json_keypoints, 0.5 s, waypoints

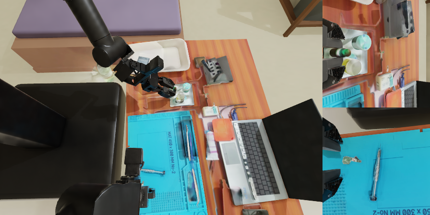R 257 -256 59, 0 0 -100, 100 -4 0, 34. L 401 168 50, 76 0 -65, 1 -100 0, 18. Camera 335 -202 714, 1 39 -92, 100 -3 0
{"right": {"points": [256.8, -255.2, 179.4, 230.4, -254.6, 59.3, 284.3, -256.6, 59.6]}, "left": {"points": [309.4, 168.0, 127.8, 400.8, 149.5, 49.9, 400.5, 187.2, 49.8]}}

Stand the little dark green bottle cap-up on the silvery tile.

{"right": {"points": [256.9, -255.4, 179.5, 230.0, -254.8, 59.4, 285.1, -256.8, 59.7]}, "left": {"points": [311.6, 166.1, 121.1, 402.9, 140.7, 43.1, 402.9, 192.0, 43.4]}}
